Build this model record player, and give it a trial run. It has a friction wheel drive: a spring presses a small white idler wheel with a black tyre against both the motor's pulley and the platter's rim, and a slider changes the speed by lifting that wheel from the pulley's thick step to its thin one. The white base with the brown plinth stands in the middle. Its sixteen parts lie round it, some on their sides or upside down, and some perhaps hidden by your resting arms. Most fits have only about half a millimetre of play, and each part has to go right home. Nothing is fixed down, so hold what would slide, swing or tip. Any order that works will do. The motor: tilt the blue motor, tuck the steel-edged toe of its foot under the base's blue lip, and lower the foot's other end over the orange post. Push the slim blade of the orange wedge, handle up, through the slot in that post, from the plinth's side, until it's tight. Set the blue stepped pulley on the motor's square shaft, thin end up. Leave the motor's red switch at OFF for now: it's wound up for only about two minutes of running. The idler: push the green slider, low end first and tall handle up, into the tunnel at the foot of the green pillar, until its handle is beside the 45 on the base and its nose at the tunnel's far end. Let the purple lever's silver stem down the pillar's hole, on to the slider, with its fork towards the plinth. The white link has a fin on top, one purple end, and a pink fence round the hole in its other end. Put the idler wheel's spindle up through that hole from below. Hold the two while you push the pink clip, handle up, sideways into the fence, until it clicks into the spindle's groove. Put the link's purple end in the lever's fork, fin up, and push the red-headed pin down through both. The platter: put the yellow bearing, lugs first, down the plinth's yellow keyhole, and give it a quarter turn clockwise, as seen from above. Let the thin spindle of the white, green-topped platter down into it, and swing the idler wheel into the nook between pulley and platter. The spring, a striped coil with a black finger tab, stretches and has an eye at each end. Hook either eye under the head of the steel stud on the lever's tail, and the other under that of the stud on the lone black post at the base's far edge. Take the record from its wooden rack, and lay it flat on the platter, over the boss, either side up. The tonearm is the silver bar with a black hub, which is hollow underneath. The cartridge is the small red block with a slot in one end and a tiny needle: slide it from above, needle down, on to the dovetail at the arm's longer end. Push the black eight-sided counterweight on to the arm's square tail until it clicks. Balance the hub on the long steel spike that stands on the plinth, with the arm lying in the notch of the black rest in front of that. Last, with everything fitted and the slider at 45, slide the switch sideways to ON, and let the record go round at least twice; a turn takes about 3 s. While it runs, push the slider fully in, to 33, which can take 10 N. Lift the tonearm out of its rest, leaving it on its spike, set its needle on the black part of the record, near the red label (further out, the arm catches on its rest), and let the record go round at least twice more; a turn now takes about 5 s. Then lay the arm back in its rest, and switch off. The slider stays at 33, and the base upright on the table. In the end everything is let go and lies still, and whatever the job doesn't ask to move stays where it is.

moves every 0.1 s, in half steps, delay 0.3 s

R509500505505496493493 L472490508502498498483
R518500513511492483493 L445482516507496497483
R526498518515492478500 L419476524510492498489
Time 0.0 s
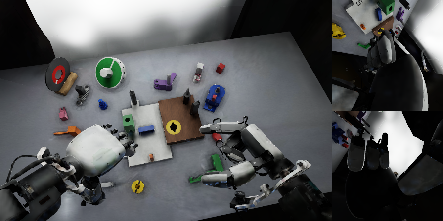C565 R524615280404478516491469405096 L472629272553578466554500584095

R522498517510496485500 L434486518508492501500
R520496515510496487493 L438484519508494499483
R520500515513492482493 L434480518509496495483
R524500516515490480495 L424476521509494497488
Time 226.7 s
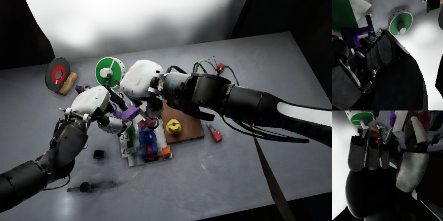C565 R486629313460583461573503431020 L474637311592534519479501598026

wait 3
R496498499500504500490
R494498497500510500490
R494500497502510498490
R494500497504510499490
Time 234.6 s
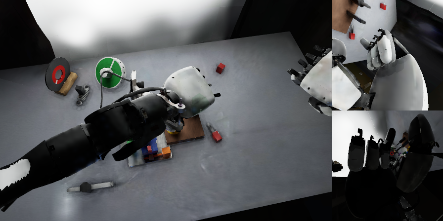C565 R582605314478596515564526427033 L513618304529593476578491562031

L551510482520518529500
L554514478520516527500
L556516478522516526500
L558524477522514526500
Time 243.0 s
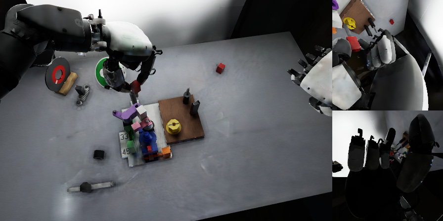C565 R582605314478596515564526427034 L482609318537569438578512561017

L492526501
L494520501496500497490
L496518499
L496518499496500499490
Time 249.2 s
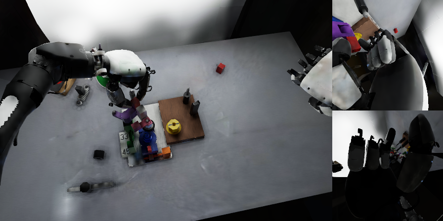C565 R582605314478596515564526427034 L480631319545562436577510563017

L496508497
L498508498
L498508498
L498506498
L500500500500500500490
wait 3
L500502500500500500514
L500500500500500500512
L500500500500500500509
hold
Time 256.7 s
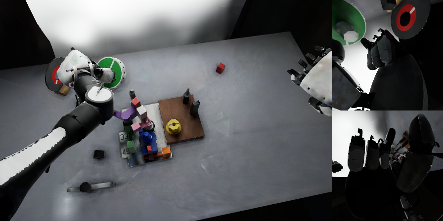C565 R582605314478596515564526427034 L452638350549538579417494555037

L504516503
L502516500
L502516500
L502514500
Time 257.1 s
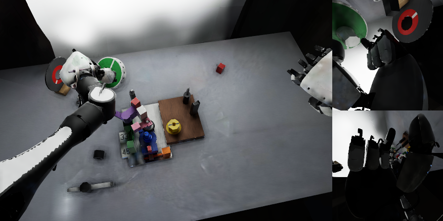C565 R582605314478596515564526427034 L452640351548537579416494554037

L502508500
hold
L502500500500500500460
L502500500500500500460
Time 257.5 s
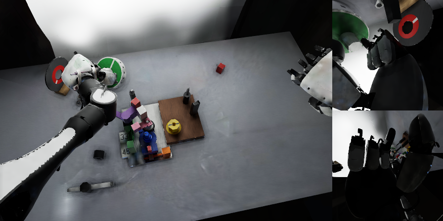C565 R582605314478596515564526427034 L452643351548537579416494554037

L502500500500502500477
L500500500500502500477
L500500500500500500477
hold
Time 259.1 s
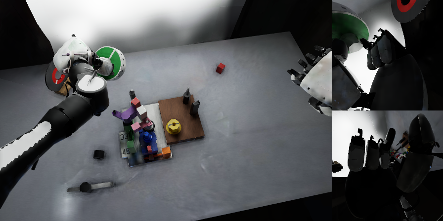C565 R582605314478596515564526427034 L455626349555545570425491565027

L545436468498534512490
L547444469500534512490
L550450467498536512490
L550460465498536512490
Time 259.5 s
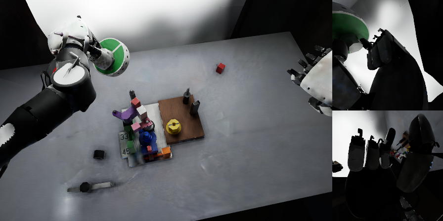C565 R582605314478596515564526427034 L461612344565554554444487582027

L552464465498536510490
L552470463498536512490
L554472464498536512490
L556478464498534512490
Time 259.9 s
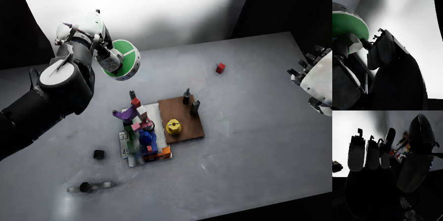C565 R582605314478596515564526427034 L470605337569563535467485593027

L558482464498536512490
L561486461498536512490
L563488461498536512490
L565494459498536512490
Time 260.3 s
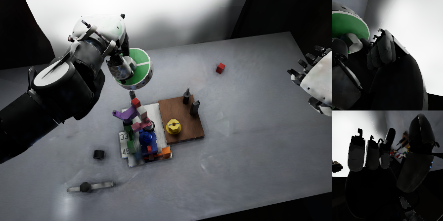C565 R582605314478596515564526427034 L480603329568571515492487599027

L565498461498536512490
L567508460498536512490
L569516458498536512490
L549512469499524508490
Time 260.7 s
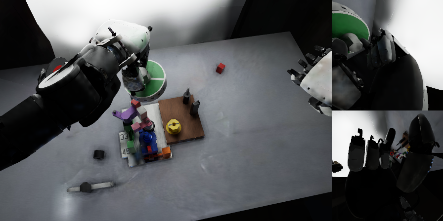C565 R582605314478596515564526427034 L487603322563578500513490599027

L543524472497522506490
L541534472497524508490
L541538472497522508490
L531540480497516508490
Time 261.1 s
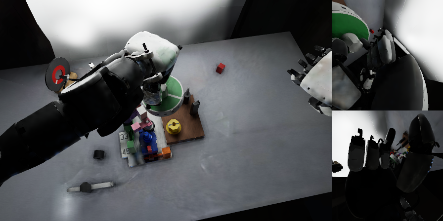C565 R582605314478596515564526427034 L499607314554583484536495593027

L522536487499512504490
L517528493500510502490
L509524495500508502490
L506520499
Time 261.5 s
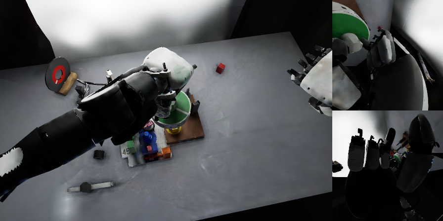C565 R582605314478596515564526427034 L505614310546585476548499588027

L504516501500504502490
L504512501
L508510499500504500490
L508512499502506500490
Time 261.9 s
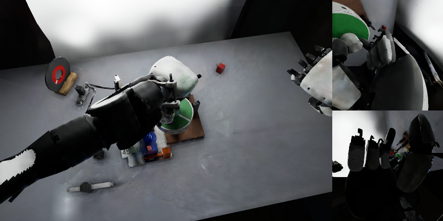C565 R582605314478596515564526427034 L506619308544586473551501586027

L506510501
L504504501
hold
L504496503
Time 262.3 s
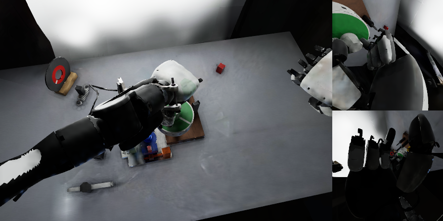C565 R582605314478596515564526427034 L507622308542586472554501584027

L504496503
L504496503
hold
hold
hold
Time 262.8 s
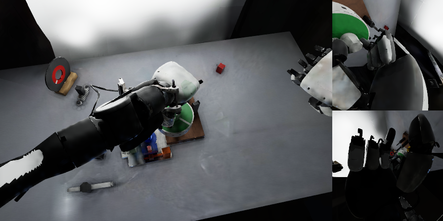C565 R582605314478596515564526427034 L507623308542586472554501584027

L502504502
L503510505
L502516502
L500516500
L500510498
L500504498
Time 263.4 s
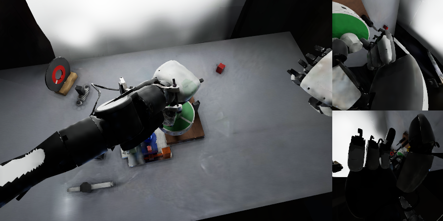C565 R582605314478596515564526427034 L508623309542586473554500584027

hold
hold
hold
hold
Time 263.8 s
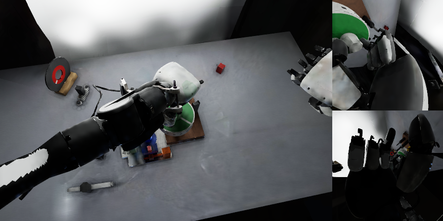C565 R582605314478596515564526427034 L508624309542586472554500584027

hold
L498502498
L497502495
L496500497
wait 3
L500502500
L498504502
L498506500
L500506500
L500508500
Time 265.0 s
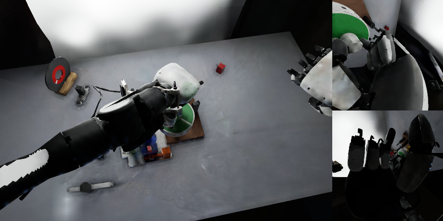C565 R582605314478596515564526427034 L508625309542586472554501584027

L500508500
L500512500
L500516500
L500514500
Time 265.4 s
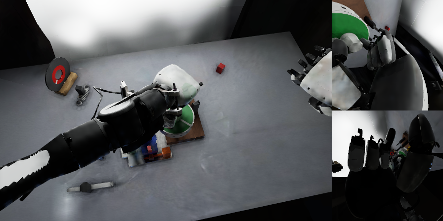C565 R582605314478596515564526427034 L508626308542586472554501584027

L500514500
L500518500
L498516500
L498514500
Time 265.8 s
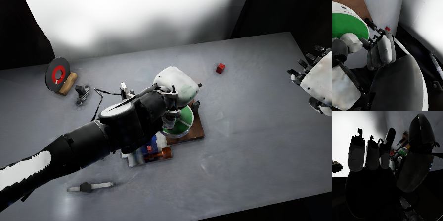C565 R582605314478596515564526427034 L507628309542586473554500584027

L498516500
L500514500
L500516500
L498518498
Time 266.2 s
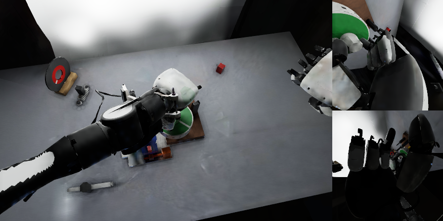C565 R582605314478596515564526427034 L507630309542586473554500584027

L498514500
L498512500
L500510500
L500510500
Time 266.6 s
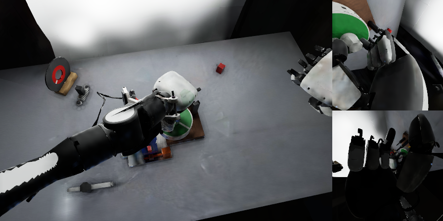C565 R582605314478596515564526427034 L507633309542586473554500584027

L500510500
L498510500
L498510500
L498510500
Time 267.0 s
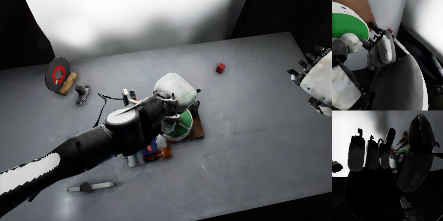C565 R582605314478596515564526427034 L507634309542586473554500584027

L500510500
L500508500
L500500500
hold
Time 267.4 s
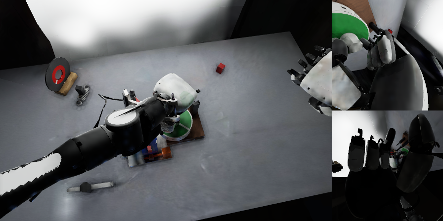C565 R582605314478596515564526427034 L507635309543586473554500584027

hold
hold
L500502500498498498514
L500502500498498498514
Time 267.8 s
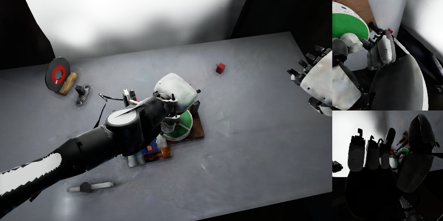C565 R582605314478596515564526427034 L508635309542586473555500584027

L498502500500500500510
L498500500500500500506
L500500500500500500505
L500500500500500500505
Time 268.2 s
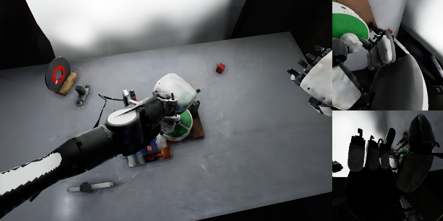C565 R582605314478596515564526427034 L507635309543586473554500584029

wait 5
L500484500
L500466500
L493436505505498497500
L491414509509498493500
L456416522514492490500
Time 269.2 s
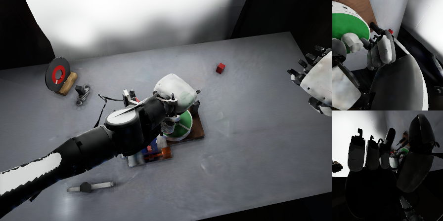C565 R582605314478596515564526427035 L507634308542586471554501584031

L424428531516488488500
L408454534513486492500
L406474534509484493500
L417484530507484495500
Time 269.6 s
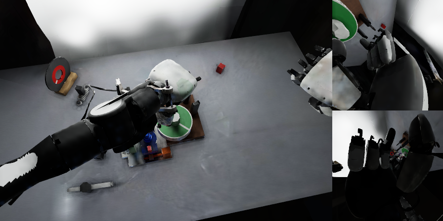C565 R582605314478596515564526427035 L505620310548585477553493584031

L419490530507486495496
L419494530505488495500
L421498526505490497500
L417500530504490499500
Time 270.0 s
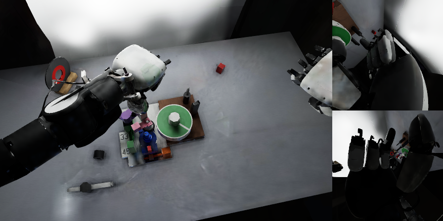C565 R582605314478596515564526427035 L491615315553584486546486588031

L417502530504490499500
L421504528503490496500
L419508528502492498500
L417512530502492500500
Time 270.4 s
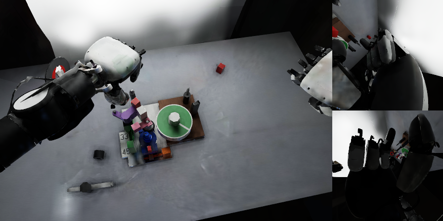C565 R582605314478596515564526427035 L479614321556582492540481590031

L421512528500492500500
L421516528498492502500
L421520528497492504500
L427522529497492504500
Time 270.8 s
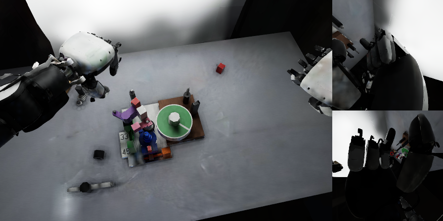C565 R582605314478596515564526427035 L466615326558581495536479591031

L433528526495492503500
L438536525493494505500
L440538525491494505500
L444546524491492507500
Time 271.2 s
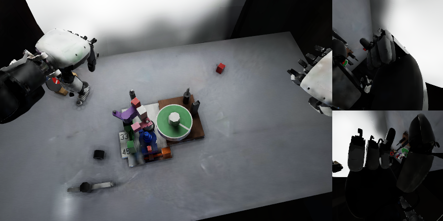C565 R582605314478596515564526427035 L449618331558582498531481593031

L450554523489492508500
L459556518489494508500
L478538513493496505500
L489534506493498503500
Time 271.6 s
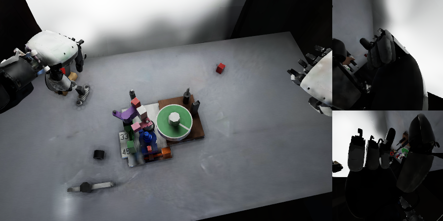C565 R582605314478596515564526427035 L438626336555583495527488595031

L495536503493498503500
L495536503493498505500
L496532501493498505500
L497524504
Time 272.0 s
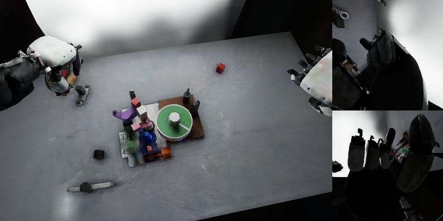C565 R582605314478596515564526427035 L433633338553585492525493597031

L498520502
L498520502496500501500
L496520499
L496518501497498504500
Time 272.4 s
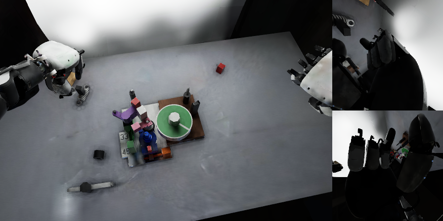C565 R582605314478596515564526427035 L432638338551586490524497597031

L498516500
L500510500
L500504500
hold
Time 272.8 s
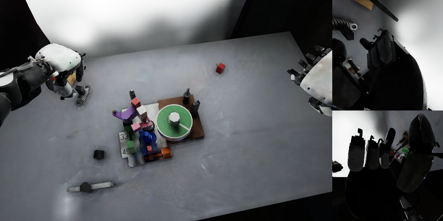C565 R582605314478596515564526427035 L432641338550586489524499597031

hold
L499512504
L497522506
L497528504497500504500
L502526500
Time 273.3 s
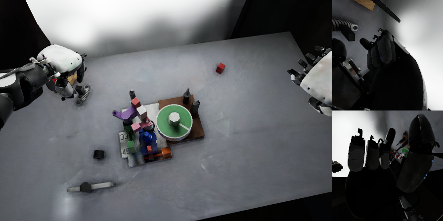C565 R582605314478596515564526427035 L432642338550586489523500597031

L504520503
L504518501
L502518500
L502518498
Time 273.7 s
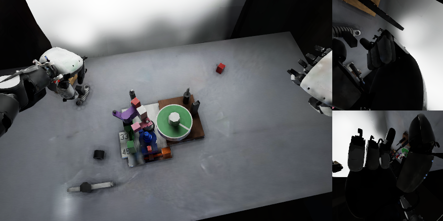C565 R582605314478596515564526427035 L431646339548587488523501597031

L502514498
L502508498
hold
L500500500500500500470
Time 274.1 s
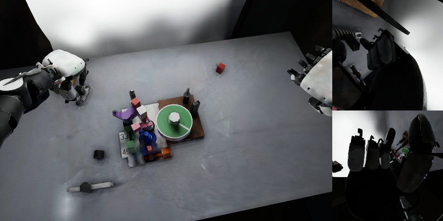C565 R582605314478596515564526427035 L431649339548587488523501597031

L500500500500500500470
L502500500500500500482
L500500500500500500492
L500500500500500500492
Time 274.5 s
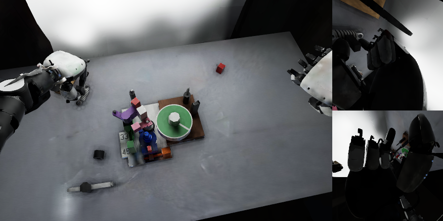C565 R582605314478596515564526427035 L431650339548587488523501597016

L500500500500500500492
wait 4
L500476500
L502452500
L506422501504510499492
L506398503507518495492
L519392493507524493492
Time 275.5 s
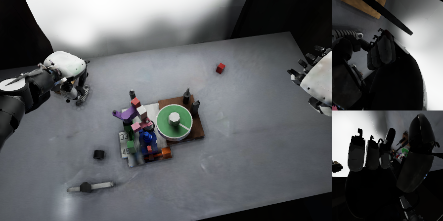C565 R582605314478596515564526427035 L431650339548587487522502597012

L533396485507528495492
L552418478507528495492
L561440473507524493492
L557458472505520495492
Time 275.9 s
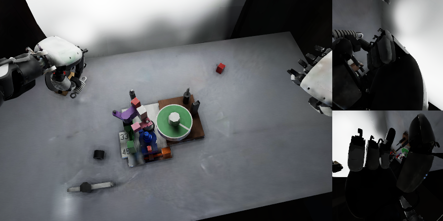C565 R582605314478596515564526427035 L434633338546587482535500594012

L561470469503522496492
L565476470503522496492
L563482469503520496492
L563492469504520499492
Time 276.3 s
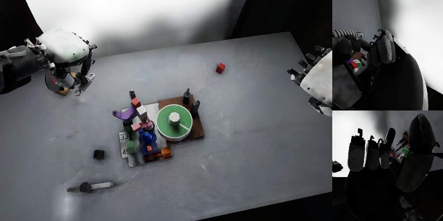C565 R582605314478596515564526427035 L443623333545587479548497588012

L564498467504522499492
L559502469503520496492
L538502477500512498492
L527510482500510500492
